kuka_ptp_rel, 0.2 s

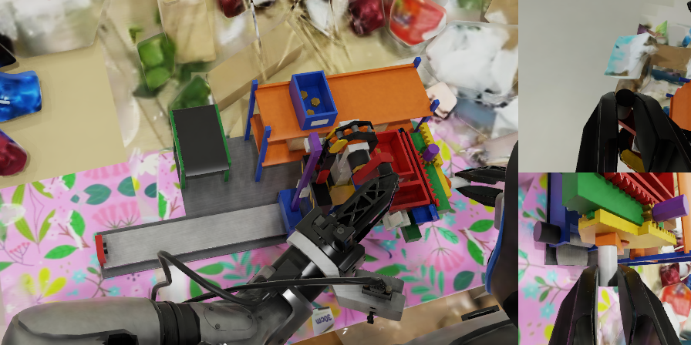R joints -37 -83 85 4 0 -31 -23, 232 -194 91, 60 58 -55, 70 -5 71, 13. L joints -60 59 -105 -36 31 26 50, 200 -36 226, 45 -86 23, -2 -27 -96, 12. Camera 20 194 715, 40 -21 -89, -28 -95 10

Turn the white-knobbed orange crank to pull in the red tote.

R: PTP_REL {A1 0.15, A2 0.79, A3 0.08, A4 0.89, A5 -0.24, A6 -0.10, A7 -0.27}
R: GRIP(8.3)
L: PTP_REL {A1 0.28, A2 -1.19, A3 0.00, A4 0.64, A5 0.07, A6 0.61, A7 -0.08}
L: GRIP(6.9)
